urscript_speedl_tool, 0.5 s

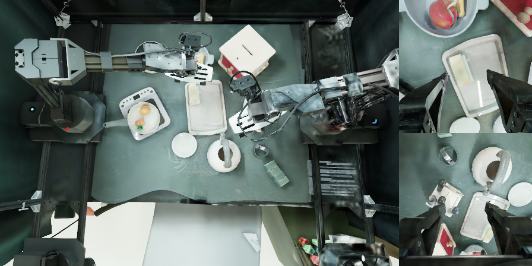R 151 727 154, 1 100 -2, -92 0 -38, 60. L -21 833 348, 16 97 21, 98 -12 -18, 54. Camera 946, -1 98 18, 100 1 0

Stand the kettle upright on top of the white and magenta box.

speedl(in_tool([0.038, 0.087, 0.042, 0.01, -0.01, 0.33]), a=5) # right
rq_move(12) # right
speedl(in_tool([-0.031, -0.058, -0.009, 0.10, -0.18, -0.28]), a=5) # left
rq_move(29) # left
